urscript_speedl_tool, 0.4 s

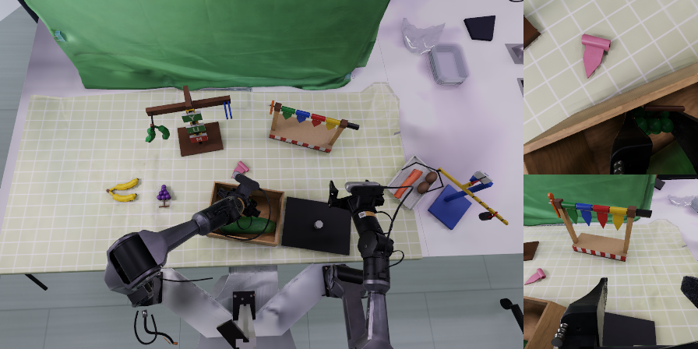R 303 851 245, -3 57 82, 100 1 3, 98. L -1 999 229, 19 93 32, 85 1 -52, 43. Camera 1045, 5 95 30, 100 -6 0

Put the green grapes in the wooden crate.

speedl(in_tool([0.000, 0.000, 0.000, 0.00, 0.00, 0.00]), a=5) # right
rq_move(0) # right
speedl(in_tool([0.000, 0.000, 0.000, 0.00, 0.01, 0.00]), a=5) # left
rq_move(109) # left
